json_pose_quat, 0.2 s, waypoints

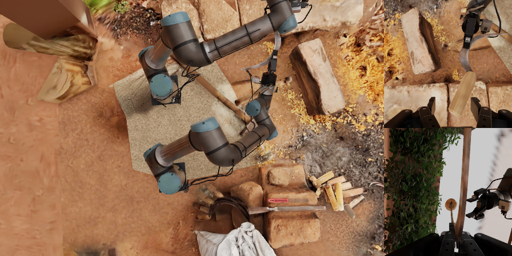R 581 366 341, 19 87 46, -13 -44 89, 4. L 616 521 506, 15 -16 -98, -99 1 -15, 62. Camera 137 36 2050, 0 -1 -100, 100 -8 0
{"right": {"position": [0.581, 0.366, 0.341], "rotation": [0.108, 0.047, 0.519, 0.846], "gripper": 0.004}, "left": {"position": [0.616, 0.521, 0.506], "rotation": [0.003, 0.694, -0.711, 0.111], "gripper": 0.062}}

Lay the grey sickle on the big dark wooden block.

{"right": {"gripper": 0.000}, "left": {"position": [0.610, 0.513, 0.474], "rotation": [0.040, 0.649, -0.753, 0.100], "gripper": 0.063}}
